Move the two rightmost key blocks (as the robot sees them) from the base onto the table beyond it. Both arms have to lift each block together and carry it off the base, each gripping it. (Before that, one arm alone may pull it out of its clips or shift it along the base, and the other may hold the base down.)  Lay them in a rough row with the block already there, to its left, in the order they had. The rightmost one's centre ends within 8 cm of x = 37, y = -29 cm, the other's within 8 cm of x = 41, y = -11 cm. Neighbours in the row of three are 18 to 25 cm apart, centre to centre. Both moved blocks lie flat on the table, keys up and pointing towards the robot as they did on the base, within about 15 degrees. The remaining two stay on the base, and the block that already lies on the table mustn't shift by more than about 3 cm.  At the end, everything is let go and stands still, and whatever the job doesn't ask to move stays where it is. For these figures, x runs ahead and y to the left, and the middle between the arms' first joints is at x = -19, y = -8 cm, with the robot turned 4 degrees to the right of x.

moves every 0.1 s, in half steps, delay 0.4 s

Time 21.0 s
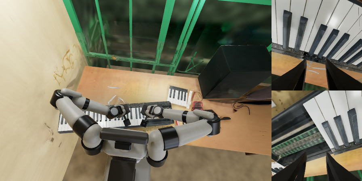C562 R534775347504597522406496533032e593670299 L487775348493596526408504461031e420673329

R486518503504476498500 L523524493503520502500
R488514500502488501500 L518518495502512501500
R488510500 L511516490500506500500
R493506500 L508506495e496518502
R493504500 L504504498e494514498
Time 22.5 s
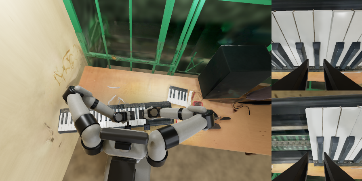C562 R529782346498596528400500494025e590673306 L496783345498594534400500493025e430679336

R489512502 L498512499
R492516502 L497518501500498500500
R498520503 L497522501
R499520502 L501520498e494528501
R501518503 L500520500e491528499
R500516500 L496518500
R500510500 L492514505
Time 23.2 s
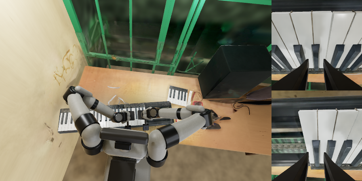C562 R527785346498596527400500493025e589675308 L496785345497594534400500492025e429680337

R500506500 L496508502
R500504500501498498475 L498506503502500501475
R502502501501498498474 L498504503502500501475
R501502498498500499488 L497502501500500500488
R498500499498500499490 L499502502500500500490
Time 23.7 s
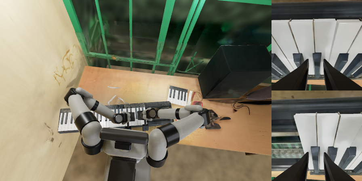C562 R527789347498596528400500493025e588678310 L496788344498594534400500492025e429685337

R498500499500500500490 L499502502500500500490
R500500500500500500490 L499502502500500500490
R500498504 L498498506
R498494506 L499496509
R499490509 L500492512e487502494
R500486512 L503486514e485500493
R500480512 L502480515
R501476513 L503476514
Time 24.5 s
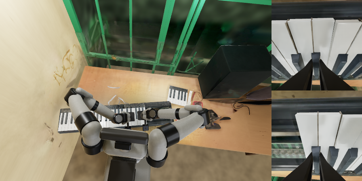C562 R527789347498596528400501492010e588678310 L496789344497594534400500492010e429685337

R499468513 L502468515
R499462513 L502462515
R499458513 L503458514
R500458512 L503458514
R499468513 L504468517
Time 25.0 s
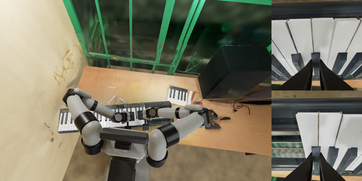C562 R527788347498596526400501491010e588677310 L496788344497595532400500493010e427685336

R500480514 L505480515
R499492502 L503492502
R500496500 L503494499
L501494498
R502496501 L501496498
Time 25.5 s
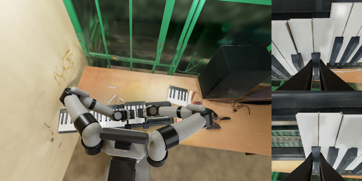C562 R527781349498596528400500492007e589673308 L496781346497594534400500492007e425680335

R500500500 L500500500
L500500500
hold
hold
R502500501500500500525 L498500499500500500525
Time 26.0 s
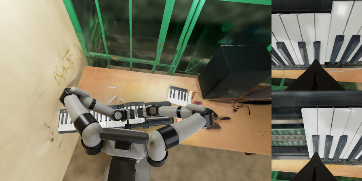C562 R526781349498596528400500492000e589673308 L496781346497594534400500492000e425680334

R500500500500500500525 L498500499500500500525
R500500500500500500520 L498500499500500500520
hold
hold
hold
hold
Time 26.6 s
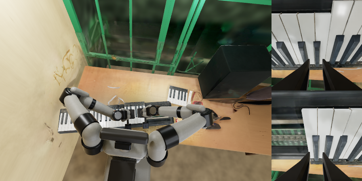C562 R526781349498596528400500492023e589673308 L496781347497594534400500492023e425680334

R500504504499498502500 L498504506500498500500
R501508510 L498508511501496503500
R501518510 L495518511
R496524507498496503500 L495528511
R492528502 L500532504
R496528502 L503530502
R494526498 L506528502
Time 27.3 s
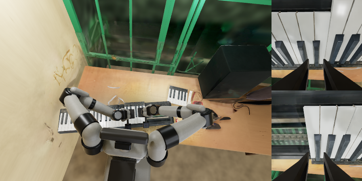C562 R527781350498596528400501492025e589673308 L496781347496594534400499491024e425680335

R494524498 L504526500
R496518500 L503520499
R497512498 L503514499
R498506499502500501475 L503510499501498498476
R498504499502500501475 L503508499500498500476
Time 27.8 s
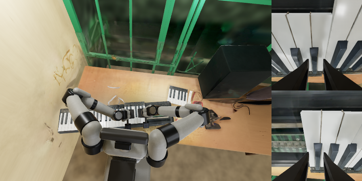C562 R527788350497596527400500491025e588677311 L495787349495594534400498490024e427684336

R499504497500498500488 L499506497500500500488
R499504497500498500490 L498506499499500502490
R499502497500498500490 L497506501499498502490
R501502498498500499490 L497506501500498500490
R500500500 L498502503
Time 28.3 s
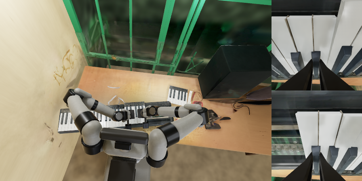C562 R527789351496596528400499491010e587679311 L496789349496594534400499490010e427686336

R498496506 L497498508
R501490510 L498494511
R501486510 L499488513
R501482510 L500484512
R499476509 L498478511
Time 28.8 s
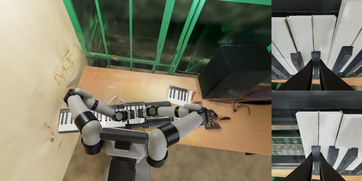C562 R527789351497596528400499490010e587679311 L496789349496594534400499490010e428686336

R498470511 L498472511
R496466509 L498468511
R498462511 L500466512
R498464503 L498466506
R498474503 L500478504
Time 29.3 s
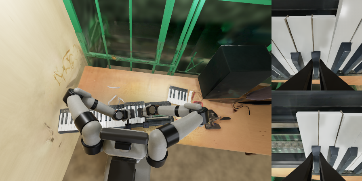C562 R527787351497596526400499490011e587677311 L496787349496594533400499490010e427685336

R498486503 L498488506
R498492503 L500494504
R498492503 L500494504
R496492502 L500494504
R498492503 L500494504
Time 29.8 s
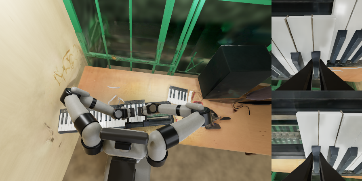C562 R527782352497596527401500490011e588674310 L496782350496594534400499490010e426680335

R496494502 L498496503
R497496501
R497498501
R497498501
hold
R505492510 L508494510
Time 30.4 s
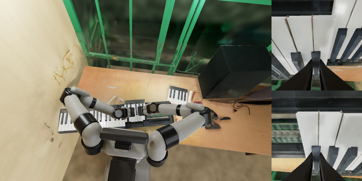C562 R527781352497596527400500490010e588673309 L496781350496594534400499490010e426680335

R515488521 L516490520
R533484545 L535484546500502500490
R548484559499502502490 L544484564
R558486573499504502490 L558488580498506499490
R563492576497506501490 L561496582496506500490
R563500576496508500490 L563502588496508500490
R564508574493508500490 L562510585496508500490
R561512575493508500490 L560516584494508498490
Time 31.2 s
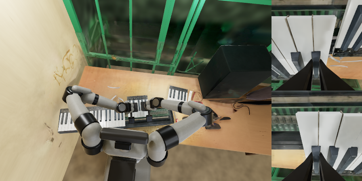C562 R534777362497596527400500491010e587671309 L503777360496594533400499491010e429680337

R563516572491508499490 L561520582494508498490
R563522572492508497490 L561526582494506498490
R562528573494506498490 L561530582494506498490
R559540571496504500490 L562542578496506500490
R558550568496504500490 L560554574
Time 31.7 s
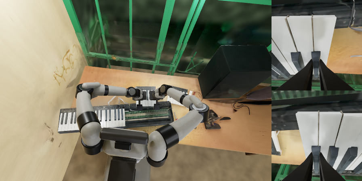C562 R550776382499597523400499498010e584674315 L519776382499595530400499498010e443685344

R544568547 L549570550
R528580530 L534580532
R514576511 L519576512
R507566500 L512566500
R504546498 L508546498
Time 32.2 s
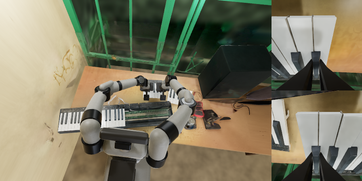C562 R564783401501598520400500503010e575685326 L533783403501596527400500503010e465695347

R503534495 L504534498
R502524494 L502524497
R504518493 L501518498
R504512493 L502512497
R503508495 L501508498
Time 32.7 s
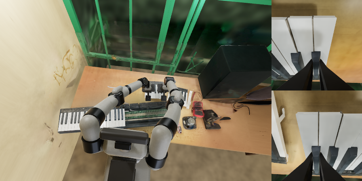C562 R568797405501598519400500503010e564696333 L537797407501597526400500503010e482702343

R503506495 L501506498
R503506495 L498506499
R504506493 L499506497
R503506495 L500504500
R505504496 L500504500
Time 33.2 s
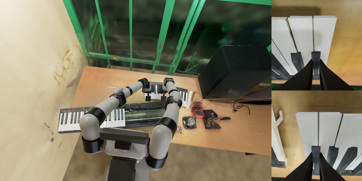C562 R568799405501598519400500503010e562698333 L537799407501597526400500503010e484703343

R503502495
R502502497
hold
hold
hold
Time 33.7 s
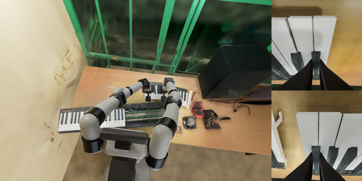C562 R568800405501598519400500503010e562699334 L537800407500597526400500503010e485703343

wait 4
R501500498500500500516 L500502500500502500516
R501500498500500500516 L500502500498502499516
R500500500500500500514 L498502499498500499514
R497500505 L502500494
L500500496
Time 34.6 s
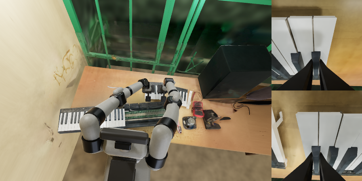C562 R568800405501598519400500503011e562699334 L537800407501597526400500503011e485703343

hold
hold
R503494499 L498494499
R500488500 L498488499
R494472498 L496472500
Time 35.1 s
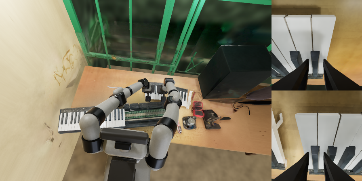C562 R568800405501598518400500503025e562698333 L537800407501596526400500503025e484703343

R496458500 L493458500
R481440485 L474432493
R468428472 L451420480
R443430452504500498500 L411430457506498506500
R428436442507500497500 L386440448508496505500
R412452427506498499500 L378454431508494505500
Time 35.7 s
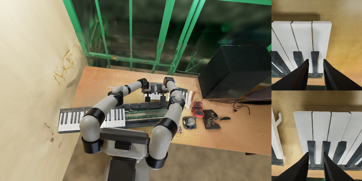C562 R565795403500598518400499502025e567694331 L536796404502597524400502503025e478699344

R410462426507498500500 L379460432509492504500
R410470426507498500500 L383468427512492503500
R407476426508496498500 L385474424513492501500
R403482426510494499500 L390480423514492500500
R399488421509494501500 L391480425516492501500
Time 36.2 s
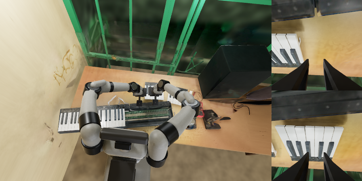C562 R545781388500598521400500500025e579679322 L516782389501596528400501502025e449683344

R401492420508496498500 L392484424514492500500
R400496422508494498500 L394488420513494499500
R390500423507492500500 L395492423512494500500
R388506419504494500500 L394498420509494501500e427484418
R402514423 L411502431506496499500e431494418
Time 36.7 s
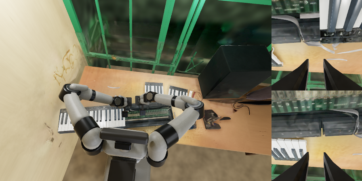C562 R520777369498596529400500496025e581675318 L488778368498592538400499496025e427669333

R411516431 L417510437503494499500
R434518451 L437516446
R448520459 L461512461e470506455
R470516473 L481508481e473512464
R482514484 L485512479
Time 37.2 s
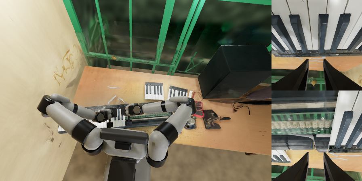C562 R496778351498594534400500493025e574682324 L462779349495589545400499492025e411664315

R493508496 L498504489
R498506499 L504498498
L506498499
L506498499
L506498499
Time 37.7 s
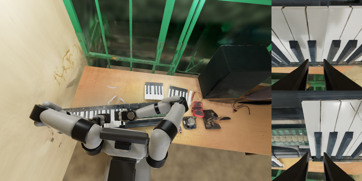C562 R486781344497594533400500492025e568689329 L453783342495589545400499491025e405666307

L506498499
L504498500
L503498499
hold
hold
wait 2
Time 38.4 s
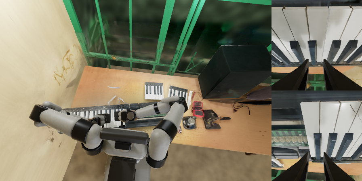C562 R486782344498594533400500492025e567690329 L453782342495589545400499491025e405666307

R497508498502498501500 L504508498
R496518495 L507518497
R495524492 L504526498
R495524497 L497528501e487536501
R494522498 L496524507e483536494
R494520498 L486524496498494503500
R492514497 L487524487495496504500
R494508498 L489514502
R494504498499498502475 L487506509502498504475e490512489
